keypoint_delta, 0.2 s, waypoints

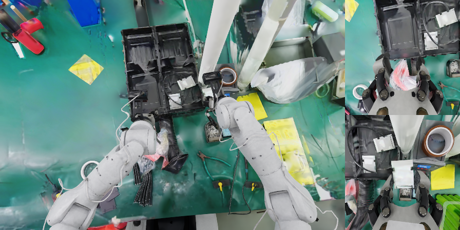R 165 807 286, -12 83 55, 98 0 22, 56. L -107 795 219, -2 78 62, 100 0 4, 65. Camera 972, 0 97 25, 100 0 0

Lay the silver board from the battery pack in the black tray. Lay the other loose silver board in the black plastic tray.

R467511513541501509463501490 L467496482502496503502496506
